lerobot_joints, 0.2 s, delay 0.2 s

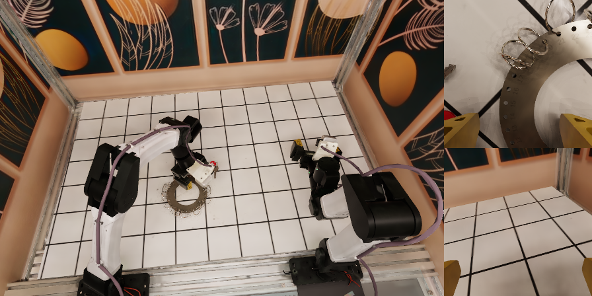R joints -1 91 11 69 10 8, 363 -345 108, 96 -20 -18, -22 -97 -10, 93. L joints -30 127 96 -64 17 104, 318 58 21, -23 -21 -95, -71 71 2, 56. Camera -97 -19 860, 54 -2 -84, -9 -100 -3
{"right_j1.pos": -0.7, "right_j2.pos": 90.9, "right_j3.pos": 11.4, "right_j4.pos": 69.5, "right_j5.pos": 9.7, "right_j6.pos": 8.0, "right_grip.pos": 100, "left_j1.pos": -30.5, "left_j2.pos": 127.3, "left_j3.pos": 96.4, "left_j4.pos": -64.1, "left_j5.pos": 17.2, "left_j6.pos": 103.9, "left_grip.pos": 60}

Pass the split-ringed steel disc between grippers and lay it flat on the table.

{"right_j1.pos": -0.7, "right_j2.pos": 90.9, "right_j3.pos": 11.4, "right_j4.pos": 69.5, "right_j5.pos": 9.7, "right_j6.pos": 8.0, "right_grip.pos": 100, "left_j1.pos": -30.5, "left_j2.pos": 127.9, "left_j3.pos": 94.8, "left_j4.pos": -61.7, "left_j5.pos": 17.5, "left_j6.pos": 103.9, "left_grip.pos": 60}
